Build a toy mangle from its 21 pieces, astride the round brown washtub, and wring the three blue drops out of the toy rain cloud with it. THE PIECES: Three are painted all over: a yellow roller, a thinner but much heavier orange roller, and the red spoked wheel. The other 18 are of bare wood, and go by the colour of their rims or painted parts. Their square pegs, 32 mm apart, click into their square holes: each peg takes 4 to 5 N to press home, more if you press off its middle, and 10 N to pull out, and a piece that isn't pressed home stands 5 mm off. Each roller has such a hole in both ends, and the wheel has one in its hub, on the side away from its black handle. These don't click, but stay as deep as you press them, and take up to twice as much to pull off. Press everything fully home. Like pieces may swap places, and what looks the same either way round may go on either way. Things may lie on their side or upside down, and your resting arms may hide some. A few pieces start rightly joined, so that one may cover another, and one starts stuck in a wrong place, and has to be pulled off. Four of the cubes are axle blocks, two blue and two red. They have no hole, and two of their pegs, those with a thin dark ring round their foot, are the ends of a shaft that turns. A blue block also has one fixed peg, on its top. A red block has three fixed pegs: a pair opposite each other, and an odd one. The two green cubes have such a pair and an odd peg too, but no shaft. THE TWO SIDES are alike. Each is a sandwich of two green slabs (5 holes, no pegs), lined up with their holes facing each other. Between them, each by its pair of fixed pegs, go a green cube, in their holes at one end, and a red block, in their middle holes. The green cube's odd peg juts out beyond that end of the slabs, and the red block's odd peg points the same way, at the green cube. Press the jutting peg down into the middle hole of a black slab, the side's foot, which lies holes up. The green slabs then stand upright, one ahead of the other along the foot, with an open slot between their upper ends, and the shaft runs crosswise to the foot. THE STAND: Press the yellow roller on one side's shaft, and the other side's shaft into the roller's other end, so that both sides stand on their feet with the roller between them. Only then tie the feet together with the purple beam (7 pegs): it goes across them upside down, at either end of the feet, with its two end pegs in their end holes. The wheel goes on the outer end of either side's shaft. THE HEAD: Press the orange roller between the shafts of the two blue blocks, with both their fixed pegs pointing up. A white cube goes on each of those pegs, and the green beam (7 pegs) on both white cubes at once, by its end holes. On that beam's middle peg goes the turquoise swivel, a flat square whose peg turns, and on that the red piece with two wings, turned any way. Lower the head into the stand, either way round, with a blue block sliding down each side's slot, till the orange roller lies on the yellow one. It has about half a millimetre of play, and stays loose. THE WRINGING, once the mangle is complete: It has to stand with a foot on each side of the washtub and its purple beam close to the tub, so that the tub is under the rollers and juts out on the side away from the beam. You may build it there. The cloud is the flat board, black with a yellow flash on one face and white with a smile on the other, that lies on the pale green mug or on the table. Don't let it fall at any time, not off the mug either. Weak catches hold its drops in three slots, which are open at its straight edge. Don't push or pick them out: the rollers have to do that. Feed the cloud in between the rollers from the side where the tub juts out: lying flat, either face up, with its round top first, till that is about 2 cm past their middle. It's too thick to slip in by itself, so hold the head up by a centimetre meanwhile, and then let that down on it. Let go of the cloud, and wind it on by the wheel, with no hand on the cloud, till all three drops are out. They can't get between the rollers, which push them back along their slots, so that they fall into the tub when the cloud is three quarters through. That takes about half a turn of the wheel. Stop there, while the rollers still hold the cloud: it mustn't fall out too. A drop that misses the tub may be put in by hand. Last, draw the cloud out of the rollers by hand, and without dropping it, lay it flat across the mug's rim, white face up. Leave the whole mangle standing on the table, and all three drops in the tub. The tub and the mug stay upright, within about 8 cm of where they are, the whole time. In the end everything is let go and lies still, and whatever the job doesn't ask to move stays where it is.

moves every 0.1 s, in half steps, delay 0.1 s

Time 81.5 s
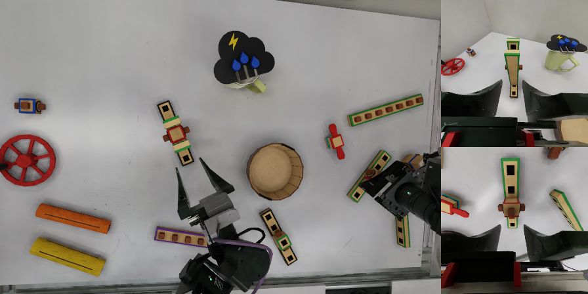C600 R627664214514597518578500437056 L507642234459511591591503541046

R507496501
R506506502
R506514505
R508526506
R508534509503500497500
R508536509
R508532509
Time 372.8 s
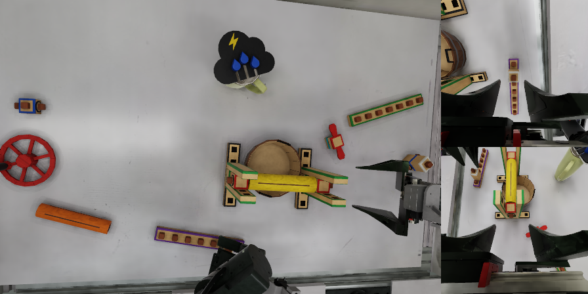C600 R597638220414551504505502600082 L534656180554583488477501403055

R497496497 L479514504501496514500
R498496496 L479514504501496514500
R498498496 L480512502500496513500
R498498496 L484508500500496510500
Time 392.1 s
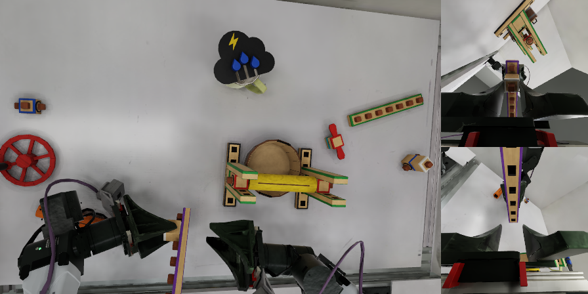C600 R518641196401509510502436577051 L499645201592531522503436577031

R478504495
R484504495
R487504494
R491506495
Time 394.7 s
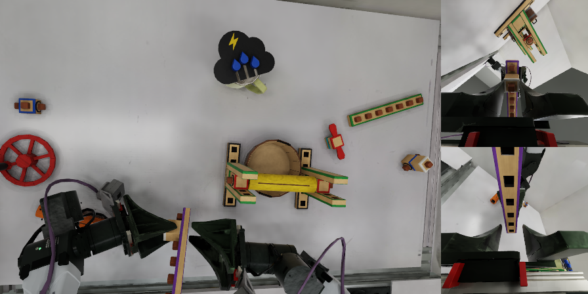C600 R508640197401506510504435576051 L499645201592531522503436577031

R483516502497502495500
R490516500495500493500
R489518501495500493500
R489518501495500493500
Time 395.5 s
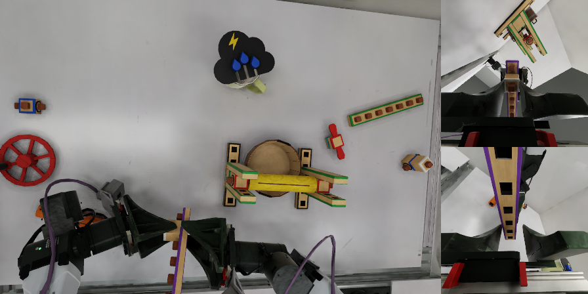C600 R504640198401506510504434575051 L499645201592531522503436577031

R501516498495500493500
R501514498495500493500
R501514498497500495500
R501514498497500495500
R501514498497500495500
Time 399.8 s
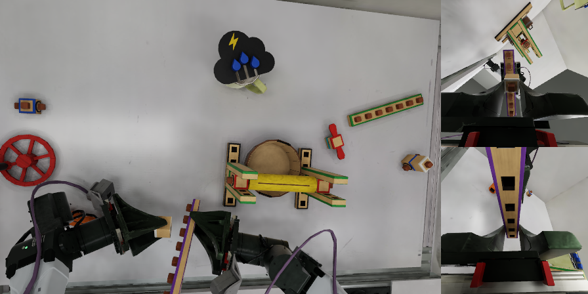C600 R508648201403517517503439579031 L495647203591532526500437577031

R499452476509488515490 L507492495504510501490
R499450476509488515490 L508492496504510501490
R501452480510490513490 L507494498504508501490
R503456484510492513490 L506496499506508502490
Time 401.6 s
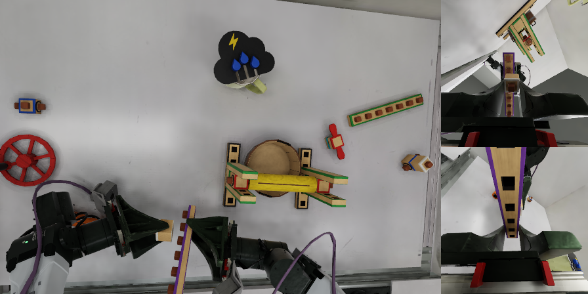C600 R507646198402513512501438578031 L496646201592531523501438578031

R504470498506498508490 L502500501506504502490
R503482500503498505490 L502500501506504502490
R504490501 L502500501506504502490
R504490501 L503498503506504502490
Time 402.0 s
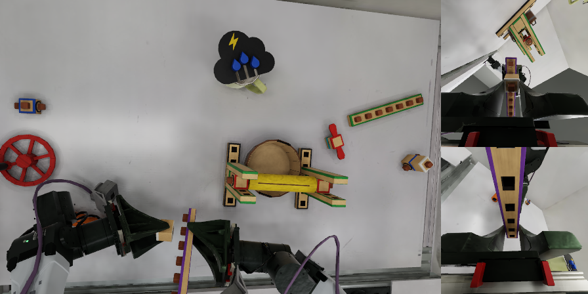C600 R507643197401510511502437577031 L496646201592531522502438578031

R504490501 L503498503506504502490
R504492501
R503492503
R503492503
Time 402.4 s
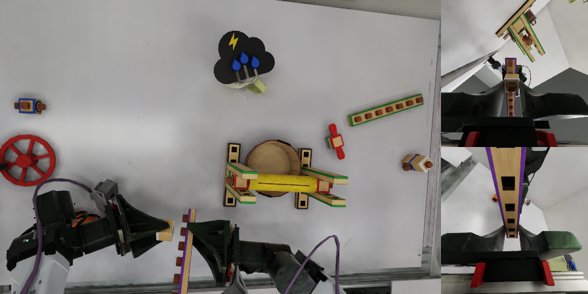C600 R507643197401510511502437577031 L496646201592531522502437577031

R503492503
R503492503
R503492503
R504492501
R503494500
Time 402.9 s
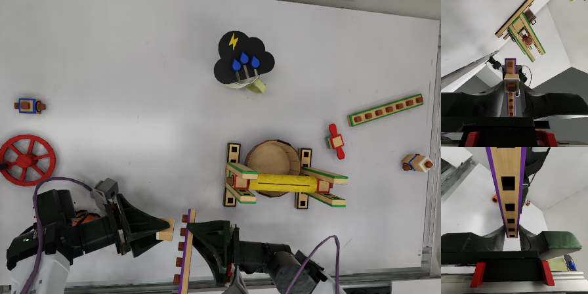C600 R507642197401510510502436577031 L496646202592531522503436576031

R503494500
R502494501
R502496501
R502496501
R502496501
R502496501
R502496501
R502496501
R502496501
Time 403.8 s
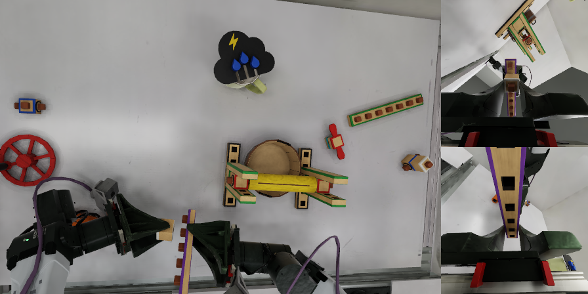C600 R507642197401509510502436577031 L496646202592531522503436576031

hold
hold
hold
hold
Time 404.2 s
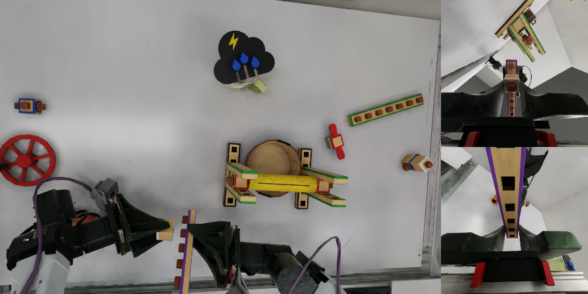C600 R507641197401509510502436577031 L496646202592531522503436576031

R516502503 L492500501
R529502506501502498490 L486502501499498502490
R540486515500504497490 L473502504
R542468524500506497490 L463506501
R525452533497506495490 L448506509505504509490
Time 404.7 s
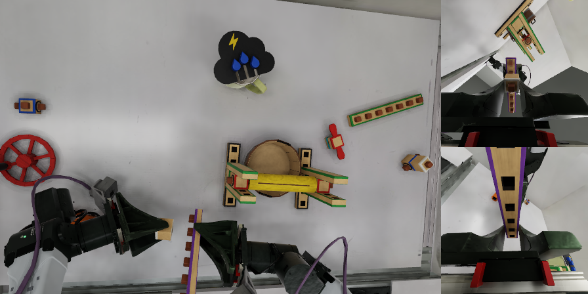C600 R511640198401509511503436577031 L495645203593530522503435576031

R509454536493506489490 L442506514513512519490
R494462539487506484490 L453500516521522528490
R483460543486508483490 L466496513526528532490
R487458541484510482490 L477496509526532534490
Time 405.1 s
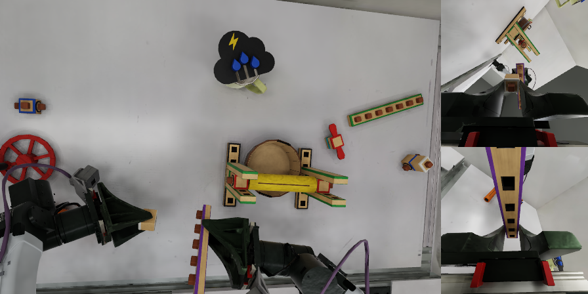C600 R513631203402510514505437577031 L487645208591535522511429570031

R493460541482512480490 L480498509525532536490
R500464538482514478490 L481498513524532537490
R502466538481516476490 L483498514524530537490
R509470536481516476490 L481496520525528539490
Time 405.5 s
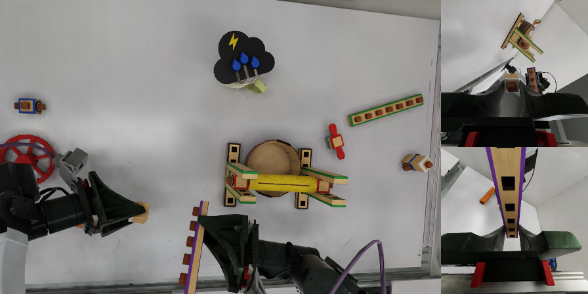C600 R510622208403515516504440580031 L483642213587547517532422554031

R513472531479518475490 L478496523526528537490
R520478526480518474490 L477492528528526538490
R522478523479518472490 L475490531530526540490
R529482518479518472490 L473490532528524541490
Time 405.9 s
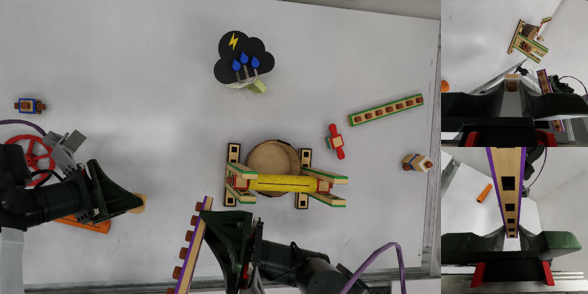C600 R511615211405525520504445584031 L482639219580559514551422535031

R534486515478520469490 L471488536530522543490
R541496510477520468490 L469486541530520543490
R545504506477522465490 L468484546531520544490
R550512502477520465490 L465482549531518544490
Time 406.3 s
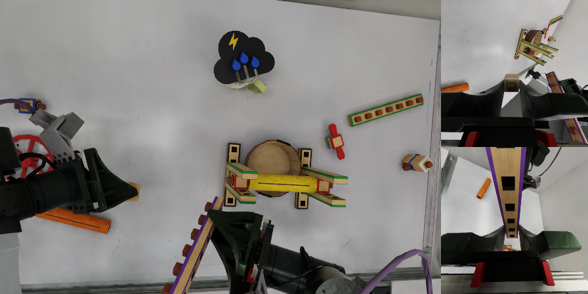C600 R514610213410536524504451587031 L479634225570570518568428516031

R551520501477520465490 L464484548528514541490
R544526500480516468490 L465492539522510533490
R542528499483516470490 L468498533517508530490
R537530499485514475490 L469502529515506525490
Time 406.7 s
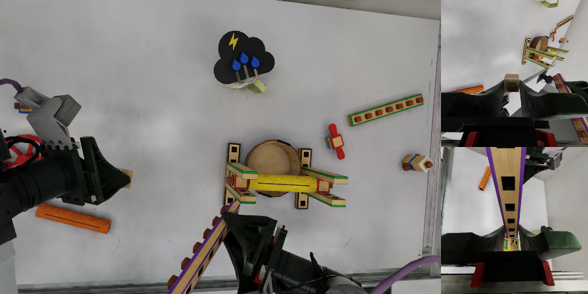C600 R519610212417549527504458591031 L476629232560577524579438501031

R533532501486512476490 L473502527512504523490
R527526502488510480490 L474500525513502521490
R523518503491510482490 L476498527512502520490
R519516505491510482490 L477498528513502519490
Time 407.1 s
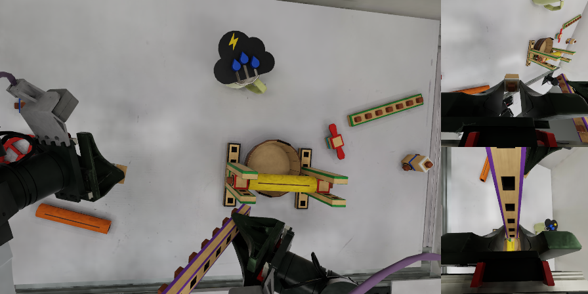C600 R523612211422557527504462592031 L474628234554580526583444497031

R519518505493508484490 L477498528513502519490
R509514508495506488490 L482504519508502512490
R501516508496504492490 L484510513505500509490
R500516510497502495490 L485510511504500508490
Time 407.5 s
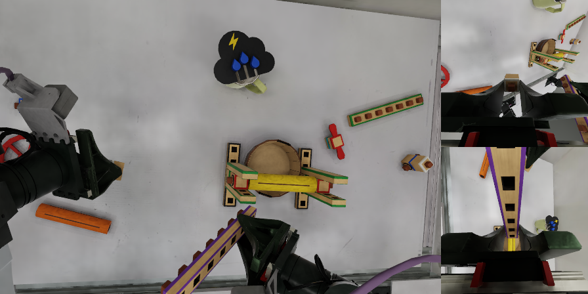C600 R525612210425560527505464593031 L473627236552581528585448494031

R498514512497502495490 L487510510504498508490
R497514510497502495490 L487508510504498508490
R497514510497502495490 L487508510504498508490
R497514510497502495490 L487508510503498505490
R497514510497502495490 L487508510503498505490
R497514510497502495490 L488508511503498505490
R498514509497502495490 L487508510503498505490
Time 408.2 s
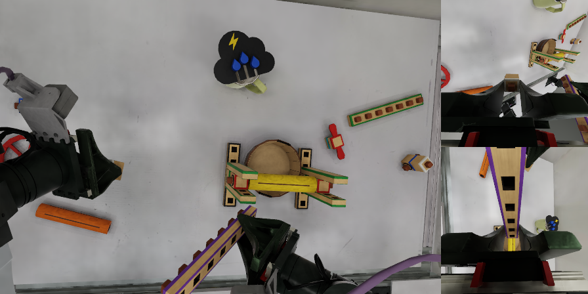C600 R525612211425560527505464593031 L473627236552581528585448494031

R501516506498502496490 L487508510503498505490
R503512503 L487508510503498505490
R504508501 L487508510503498505490
R504506501 L488508511503498505490
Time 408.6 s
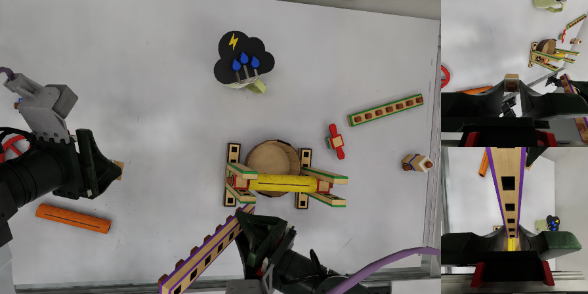C600 R525613211425561527505464593031 L473627236552581528585448494031

R504506501 L488508511503498505490
R504506501 L490508510503500505490
R504506501 L490508510503500505490
R504506501 L491508508503500505490
R503506503 L491506508
R503506500 L491506508
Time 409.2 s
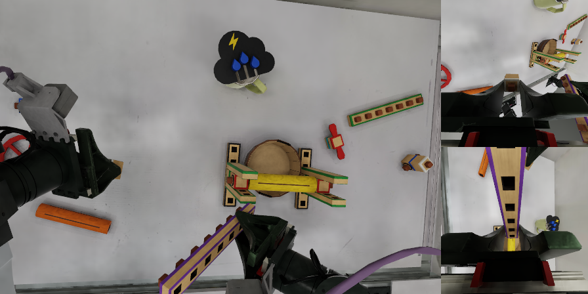C600 R525613212426561527505464593031 L473627236551581528586449494031

R503506500 L491506508
R501506498 L491506508
R501506498 L491506508
R501506498 L491506508
R501506498 L492504506
R501506498 L495504503
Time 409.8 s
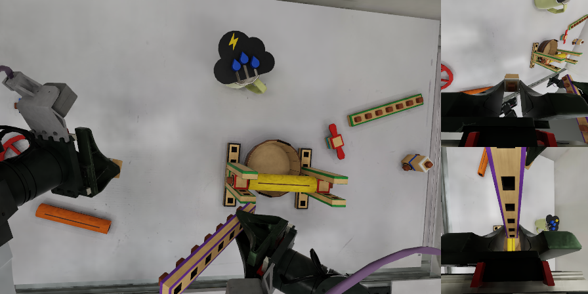C600 R525613212426561528505464593031 L472628237550582529586450493031

R501506498 L496504502
R501506498 L497504500
R501506498
R501504498
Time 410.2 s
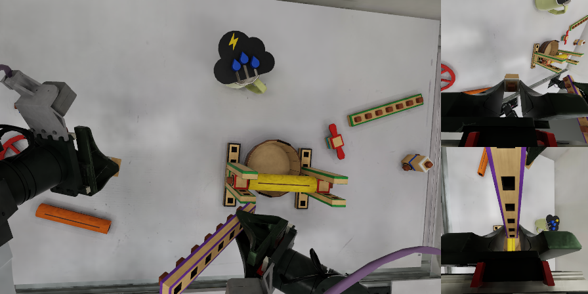C600 R525614212426561528505464593031 L472628237549582529587451492031

hold
hold
hold
hold
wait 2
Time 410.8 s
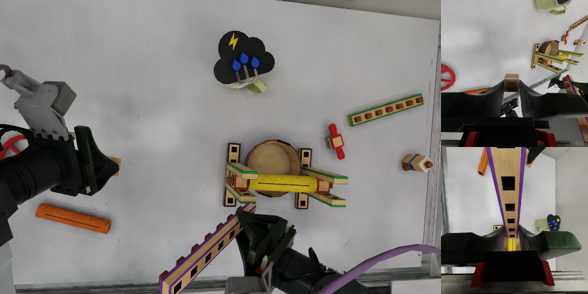C600 R525614212426562527505465593031 L472628237549582529587451492031

R520514488491504485490 L484486523510500513490
R543532476484510472490 L469472547521504525490
R542530477484508472490 L472470547522504523490
R547532474484510469490 L463462558528504528490
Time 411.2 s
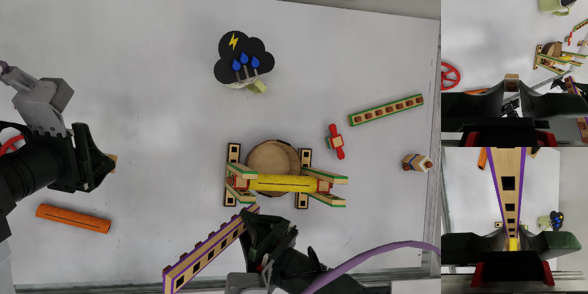C600 R528617211431567527505468594031 L469628240545584532589455491031

R550534477484510469490 L459462559529504531490
R543532479484508472490 L460464558527502530490
R546538476484508472490 L448470563527500530490
R544542474486506470490 L441478560524498530490
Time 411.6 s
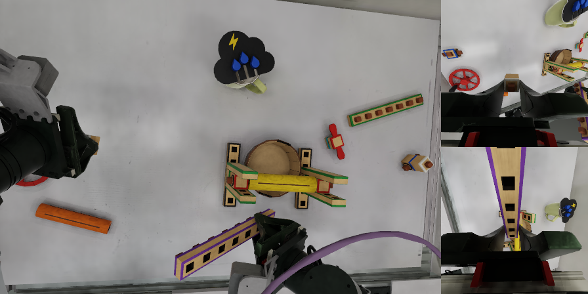C600 R536622208442578525506473596031 L463624247535585541594469486031

R548544472484506469490 L429480568525496533490
R554552469481506466490 L417492567523492532490
R558562464481506464490 L410500563520490529490
R560568461479506462490 L406506558518490528490
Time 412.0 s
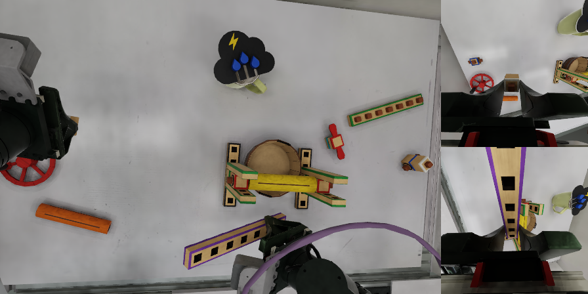C600 R542626205452585523506477597031 L454625255523585547597482485031

R548560467481504469490 L429498548515492523490
R550560464481504469490 L433504544515492520490
R552560462481504469490 L434510539512492517490
R561568457479504465490 L423520540512492517490
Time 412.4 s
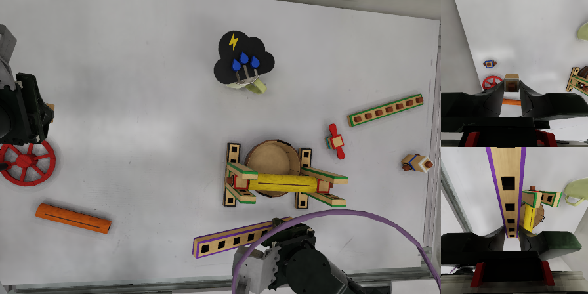C600 R548633202463591519507482598031 L444630260513586550599491489031

R550552464483502470490 L437516533509492515490
R550550464484502472490 L438524529507492514490
R552552462484500472490 L440524526508492512490
R562562455483502468490 L434532526508492512490
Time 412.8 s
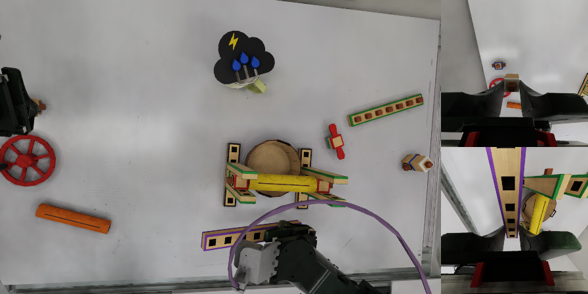C600 R555640199474595514507487599031 L435637263508587549600495493031

R550546461484500472490 L445528520505492509490
R553544461486500473490 L447548514502492507490
R557548456484500472490 L454558509501492506490
R561556451483500470490 L458556507502494504490
